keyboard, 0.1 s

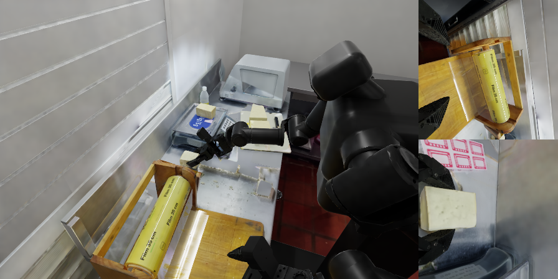R -101 859 934, -74 64 21, 27 0 96, 67. L 19 629 267, -68 59 44, 56 2 83, 95. Camera 888, 1 61 79, 100 -1 0

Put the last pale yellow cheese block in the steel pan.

R> r6 x15
